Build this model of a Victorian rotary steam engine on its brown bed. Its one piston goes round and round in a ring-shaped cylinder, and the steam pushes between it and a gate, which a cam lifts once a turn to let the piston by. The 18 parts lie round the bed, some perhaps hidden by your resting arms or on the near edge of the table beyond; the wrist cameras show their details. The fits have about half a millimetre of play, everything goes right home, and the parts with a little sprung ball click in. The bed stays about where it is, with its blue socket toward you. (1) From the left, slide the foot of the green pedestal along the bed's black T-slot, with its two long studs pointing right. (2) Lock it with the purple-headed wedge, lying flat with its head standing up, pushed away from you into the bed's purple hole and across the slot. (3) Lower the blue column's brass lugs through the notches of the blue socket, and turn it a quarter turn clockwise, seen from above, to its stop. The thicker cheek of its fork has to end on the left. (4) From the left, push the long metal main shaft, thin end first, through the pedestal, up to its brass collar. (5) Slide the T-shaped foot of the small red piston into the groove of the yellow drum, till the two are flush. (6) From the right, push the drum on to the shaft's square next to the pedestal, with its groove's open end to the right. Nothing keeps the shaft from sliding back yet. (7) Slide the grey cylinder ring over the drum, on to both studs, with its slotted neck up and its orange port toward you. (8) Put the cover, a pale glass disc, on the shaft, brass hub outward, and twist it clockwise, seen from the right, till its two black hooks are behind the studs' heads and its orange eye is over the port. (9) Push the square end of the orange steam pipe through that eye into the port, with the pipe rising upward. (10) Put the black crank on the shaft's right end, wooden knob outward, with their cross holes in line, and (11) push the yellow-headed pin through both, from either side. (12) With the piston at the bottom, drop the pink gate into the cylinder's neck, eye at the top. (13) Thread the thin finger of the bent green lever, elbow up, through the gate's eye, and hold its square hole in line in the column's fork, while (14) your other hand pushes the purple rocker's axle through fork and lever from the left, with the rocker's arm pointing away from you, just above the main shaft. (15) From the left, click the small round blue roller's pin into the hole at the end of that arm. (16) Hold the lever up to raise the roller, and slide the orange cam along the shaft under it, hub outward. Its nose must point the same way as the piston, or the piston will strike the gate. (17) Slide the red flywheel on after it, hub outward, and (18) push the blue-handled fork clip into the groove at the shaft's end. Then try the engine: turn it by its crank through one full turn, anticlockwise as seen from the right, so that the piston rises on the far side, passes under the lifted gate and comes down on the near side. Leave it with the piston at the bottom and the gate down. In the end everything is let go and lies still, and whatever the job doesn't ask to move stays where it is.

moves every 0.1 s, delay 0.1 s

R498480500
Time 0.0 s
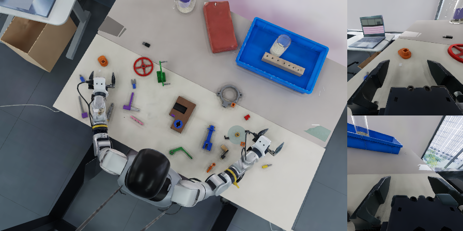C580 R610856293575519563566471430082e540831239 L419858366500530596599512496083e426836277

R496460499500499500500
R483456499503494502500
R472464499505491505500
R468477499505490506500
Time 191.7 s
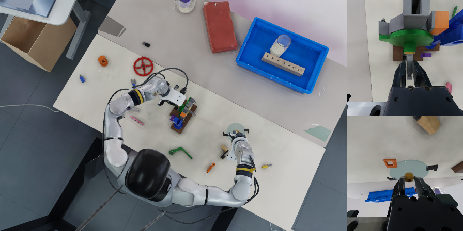C580 R565855297501584555407480531020e556798234 L503851326542588476448502415012e447799311

R481488509507514518490
R481489509506515519490
R481490509505515519490
R481491509504514519490
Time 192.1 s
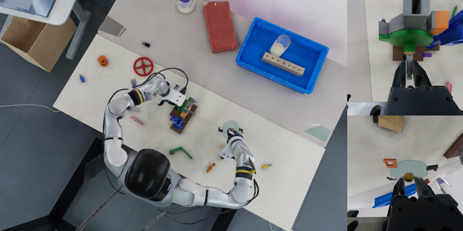C580 R560853299494580560420460545020e556798232 L503851326542588476448502415012e447799311

R481491509503514519490
R481492509502514520490
R480493509501514521490
R480493508501513521490
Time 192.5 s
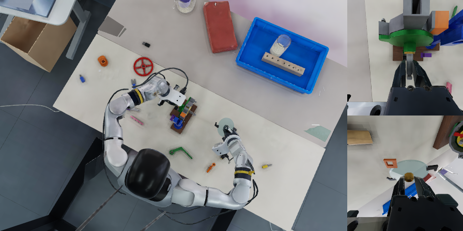C580 R555851301489577563437446555020e556799232 L503851326542588476448502415012e447799311

R480494508500513521490
R480494507499512521490
R480495508498511522490
R481495507497511522490
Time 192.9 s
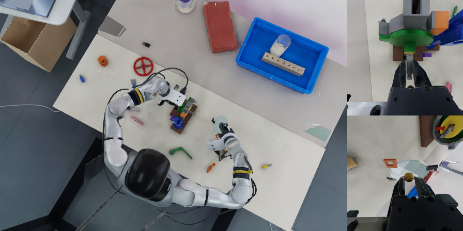C580 R549850304481574564463434565020e556801232 L503851326542588476448502415012e447799311

R481496507497511522490
R483496507496511522490
R482496506496510523490
R481496506496508523490
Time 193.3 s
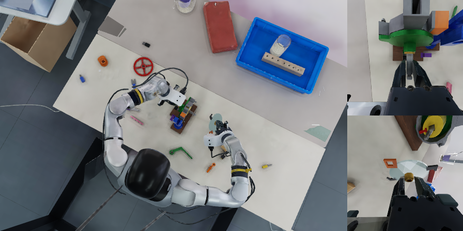C580 R543849306471572563489432572020e556804234 L503851326542588476448502415012e447799311

R483496506496508523490
R483497507495508523490
R483497507495507523490
R483498506495507523490
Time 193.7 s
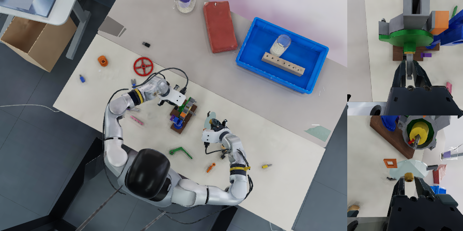C580 R539849307461568562511436576020e555806235 L503851326542588476448502415012e447799311

R483497506496505524490
R483498506496505524490
R483498507496504524490
R484499506496503524490
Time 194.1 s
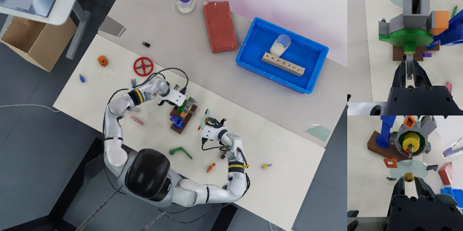C580 R533850309448559561535449579020e554811238 L503851326542588476448502415012e447799311

R489498504498501517490
R490497504500501511490
R490496504501500508490
R487496505500500508490
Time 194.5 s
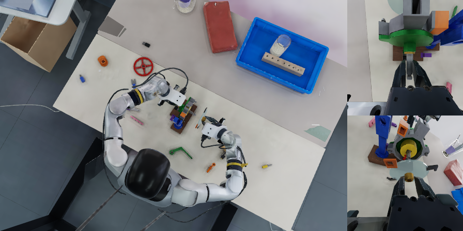C580 R530851311440553561544458580020e552814240 L503851326542588476448502415012e447799311

R488496505500500508490
R490497505500500507490
R488496506501500508490
R491496505501500506490
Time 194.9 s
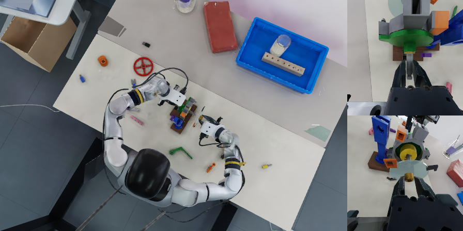C580 R527851312437549561548463580020e551816241 L503851326542588476448502415012e447799311

R493496503501499504490
R495496502
R495495502
R495495502
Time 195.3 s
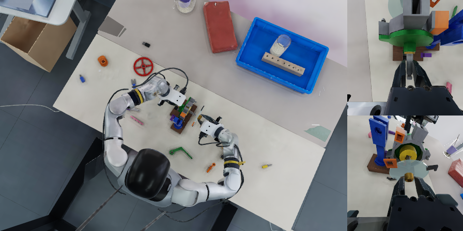C580 R526851312437548561549464580020e551816241 L503851326542588476448502415012e447799311

R495495502
R496496501
R497497500
R498498500
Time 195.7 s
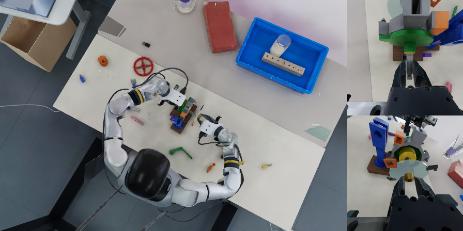C580 R526851313436547561549464580020e551817242 L503851326542588476448502415012e447799311

R498499500
hold
hold
R499499500500501501490
R498498500501501502490
